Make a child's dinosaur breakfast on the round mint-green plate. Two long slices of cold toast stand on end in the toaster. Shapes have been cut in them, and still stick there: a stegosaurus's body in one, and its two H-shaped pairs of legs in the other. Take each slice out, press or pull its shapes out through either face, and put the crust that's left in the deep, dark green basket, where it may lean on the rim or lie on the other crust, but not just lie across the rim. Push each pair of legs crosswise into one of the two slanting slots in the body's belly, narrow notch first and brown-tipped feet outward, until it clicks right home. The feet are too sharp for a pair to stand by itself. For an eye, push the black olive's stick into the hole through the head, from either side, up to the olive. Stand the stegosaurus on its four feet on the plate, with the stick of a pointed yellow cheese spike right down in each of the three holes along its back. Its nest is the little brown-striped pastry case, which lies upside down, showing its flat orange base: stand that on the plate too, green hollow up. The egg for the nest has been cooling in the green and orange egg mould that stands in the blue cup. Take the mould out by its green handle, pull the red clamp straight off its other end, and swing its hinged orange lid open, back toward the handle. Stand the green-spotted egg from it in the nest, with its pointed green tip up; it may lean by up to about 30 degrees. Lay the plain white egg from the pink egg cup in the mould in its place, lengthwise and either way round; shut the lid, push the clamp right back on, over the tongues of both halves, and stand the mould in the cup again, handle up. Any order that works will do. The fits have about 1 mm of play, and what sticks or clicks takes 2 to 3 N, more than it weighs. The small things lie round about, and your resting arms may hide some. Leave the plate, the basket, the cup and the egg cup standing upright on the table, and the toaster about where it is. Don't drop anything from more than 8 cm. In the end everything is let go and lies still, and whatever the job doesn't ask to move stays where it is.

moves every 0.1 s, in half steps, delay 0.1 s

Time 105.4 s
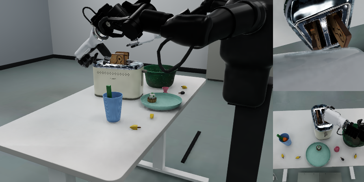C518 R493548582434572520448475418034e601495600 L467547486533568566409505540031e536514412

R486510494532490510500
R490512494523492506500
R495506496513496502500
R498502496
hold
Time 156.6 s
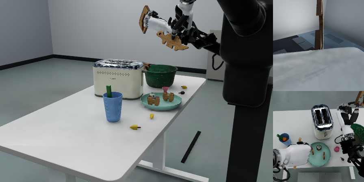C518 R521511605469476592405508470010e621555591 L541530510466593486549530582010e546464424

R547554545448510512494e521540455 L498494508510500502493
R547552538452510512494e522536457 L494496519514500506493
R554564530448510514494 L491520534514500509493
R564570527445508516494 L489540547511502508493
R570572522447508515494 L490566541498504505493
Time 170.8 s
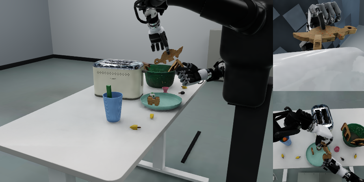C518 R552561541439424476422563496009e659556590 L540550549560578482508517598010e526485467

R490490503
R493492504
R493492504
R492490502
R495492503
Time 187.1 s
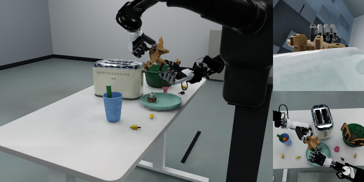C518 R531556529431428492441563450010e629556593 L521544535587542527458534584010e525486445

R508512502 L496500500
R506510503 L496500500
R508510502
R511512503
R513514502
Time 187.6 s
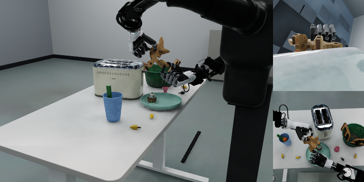C518 R533559530431428492441563450010e631557593 L522544535587541527458534584010e525486445

R508512502
R503506501
hold
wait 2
R499496498498504501493
R496490497496506500493
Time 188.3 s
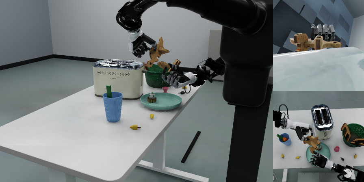C518 R534560530431428493440563450010e632557593 L521544535587542527457534584010e525486445

R498490496494504501493
R495490498
R492490498497502499493
R493492499
R493488499
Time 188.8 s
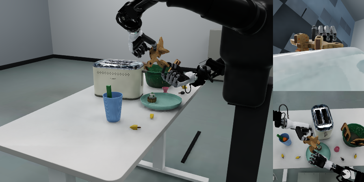C518 R533559530430428497439562450010e632558592 L521544535587542527457534584010e525486445

R488488499
R490490498
R492490498
R490488498
R492490498
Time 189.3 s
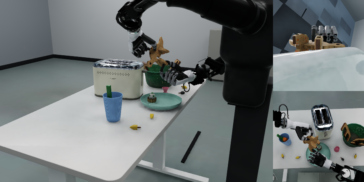C518 R532557530430428497439562450010e630558592 L521544535587542527457534584010e525486445

R492490498
R490488498
R492490498
R492486498
R490482498 L504500500
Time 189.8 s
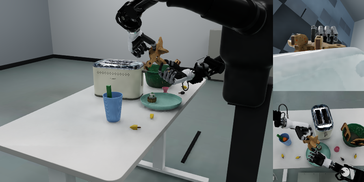C518 R530556529430429497439562451010e629557592 L520544535586542528457533584010e525486445

R500500500500500500493 L505500502
R500500500 L509502500
L509502500
L507502501
R505506502 L507502501
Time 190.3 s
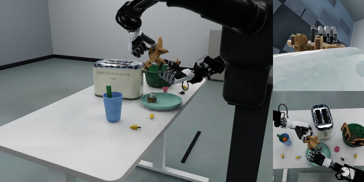C518 R529556529429429497440563451010e629557592 L520544535586542528456533584010e525486445

R513512502 L507502501
R514514501 L504500500
R508512502
R506510503
R509512504
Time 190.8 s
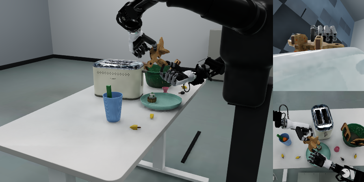C518 R532557529430429497439562450010e631558592 L522544535587542527458534584010e525486445

R511514503
R511514503
R510512502
R505508502
hold
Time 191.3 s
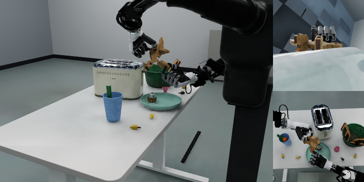C518 R534560530430429497439562451010e632558592 L521544535587542527458534584010e525486445

hold
hold
R500496500500500504493
R500492500498500510493
R495490498498500505493
R490490498
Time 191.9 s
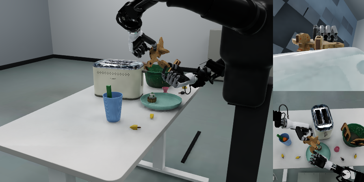C518 R534559530432427497437560450010e632558591 L521544535587542527457534584010e525486445

R490488498
R491488496
R491488496
R492488498
R493490499
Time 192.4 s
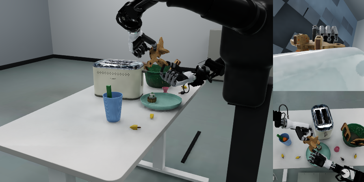C518 R532557530432427497437560451010e630558591 L521544535587542527457534584010e525486445

R493492499
R496494500
R497496499
hold
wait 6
R497498499
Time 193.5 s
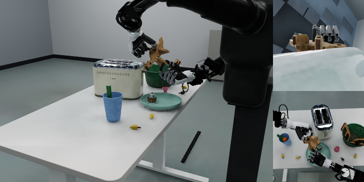C518 R531556530432426497437560450010e630558591 L521544535587542527457533584010e525486445

R496494500
R496494500
R496494500
R493496499
R493494499
R493494499
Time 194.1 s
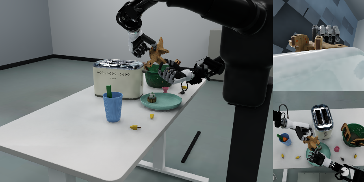C518 R530555529432426497437560450010e629558591 L521544535587542527457534584010e525486445

R493492499
R493492499
R493494499
R493494499
R495494498
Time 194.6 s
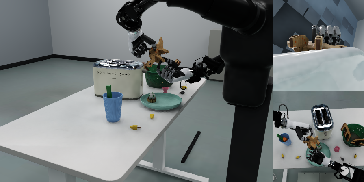C518 R528553529432426497437560450010e627558591 L521544535587542527457534584010e525486445

R495496498
R500500500
R500500500
hold
hold
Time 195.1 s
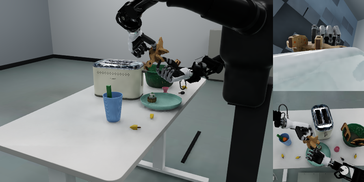C518 R528553529432427497437560450010e627557591 L521544535586542528457533584010e525486445

R500498500
R497498499
R497496499
R497496499
R500500500
hold
R503500501
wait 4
R503500501500500500530
R502500499500500500530
R500500500500500500518
R500502500500500500505 L493500499
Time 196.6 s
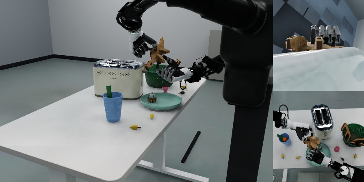C518 R528553529432426497437560450029e627557591 L522544535587541527458534584010e525486445

L493500499
L494500501
hold
R513516507
R525534514
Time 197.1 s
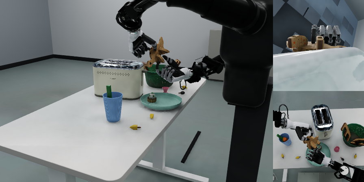C518 R528553529432426497437560450030e627557591 L521544535587542527458534584010e525486445

R527540522495500491500
R527534526491498487500
R533526537480496479500
R538526546472494469500
R542530553468496461500
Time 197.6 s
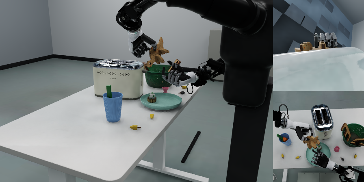C518 R536561536424435504446560442030e636556594 L521544535587542527457534584010e525486445

R542532557467498454500
R542538557468500452505
R539540556468502452505
R536546555468504452500
R534548555468506453500
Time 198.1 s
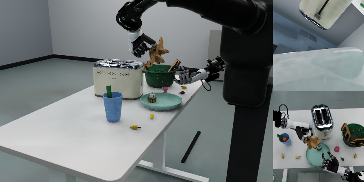C518 R545571550405476518471556422032e648546602 L521544535587542527457534584010e525486445

R531554554467508454505
R528556553467510454500
R528558553466512453500
R528556553465512455500
R529552550465510455500
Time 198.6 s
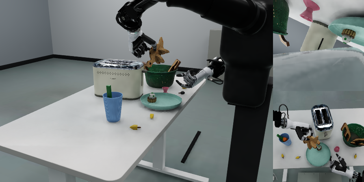C518 R552585562406521526483539409034e655539606 L521544535587542527457534584010e525486445

R530548552465510455500
R530540552464510458505
R530536552464510458505
R526526545470508461500
R521518539476506467500
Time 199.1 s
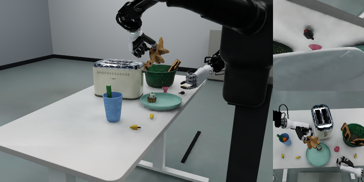C518 R562598574428568517485509402036e657532608 L521544535587542527457534584010e525486445

R512510527483506477500
R507506521491504482500
R503502510495502491500
R498498505
hold
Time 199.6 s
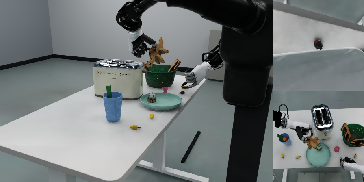C518 R564601579441580511482500402036e656529610 L521544535587542527457534584010e525486445

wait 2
R501504502505494497500
R499510503512488493500
R496520502514486493500
R496526500512486493500
R497518499507490496500e474496507
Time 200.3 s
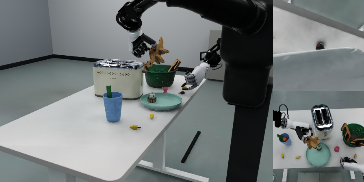C518 R565604579444582513490509401036e653529610 L521544535587542527457534584010e525486445

R497514499e477492508
R496514502502498499500
R498516501504498498500
R499514498
R499510498
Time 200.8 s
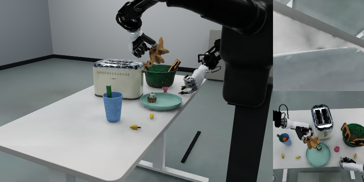C518 R564608579445582513494512401036e649529611 L521544535587542527457534584010e525486445

R499510498500498500481e484494504
R500512500500498500481e480494504
R496510502500500500492
R496506500500500500481
R499502498500500500480
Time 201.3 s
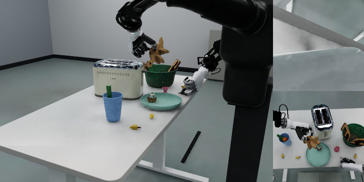C518 R564611580445583513494512401019e647529612 L521544535587542527457534584010e525486445

R499500498500500500487
R500500500500500500487
R500500500500500500487
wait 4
R500476500 L506502499501502502493
R500452500 L512504496501506502493
R496444497503498505490 L522506495501510502493
R494450494507496510490 L527508495499514503493
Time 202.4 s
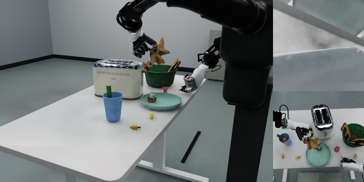C518 R564606579446583513494512401017e648526612 L522544535587543526458533585010e525486445

R489462483515492519490 L533508494500518504493
R482470475520488530490 L537510494500520504493
R479472461525484539490e497504499 L544512493500522504493
R477470453529482546490e495510498 L545514492499524507493
R475466445530478548490 L550514492499524507493
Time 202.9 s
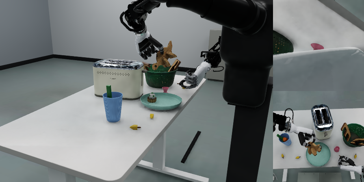C518 R560596574424562520499530405017e650524612 L531547533587548511472531591010e524486446

R475468445529480546490 L550512492499526507493
R476468447529480546490 L548512493501526506493
R475468448532480547490 L546512494501524506493
R476470450532482547490 L542512494498520505493
R476470450530482548490 L539510493500520504493
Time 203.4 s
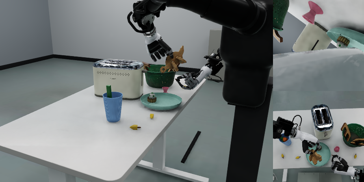C518 R553588562404522517498554416017e647529611 L541551531584553494488530595010e524486449

R474470451531480545490 L533508494500518504493
R472470451531480545490 L531508495499514503493
R470466452531480549490 L525506496499512503493
R470468452531482549490 L522504495499512503493
R470468452532482547490 L517502498501510502493
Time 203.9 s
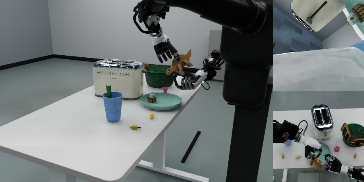C518 R546578548404472496481574436016e639537608 L549553529580557482500530595010e524486451

R470468452532482547490 L515502499501506502493
R473470458527484542490 L508502498
R476472463524484537490 L505500497
R481480474519488526490
R484484483512494518490e486510491
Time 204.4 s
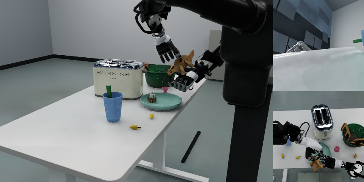C518 R540571538423444471461578451016e630542605 L551554529579558479503530595010e524485452

R493492490505498509490e496510493
R496498497
hold
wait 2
R495494496506498508490 L498494492506498503493
R491484491513496516490 L496490484513496507493
